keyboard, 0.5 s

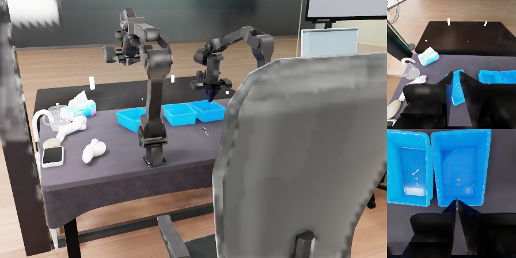R 76 425 1497, -7 100 7, 91 3 40, 2. L -265 242 1385, -29 64 71, 93 1 37, 12. Camera 521, 0 35 94, 100 0 0

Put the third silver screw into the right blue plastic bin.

R> a5 f21 w19 k1 l1 x2
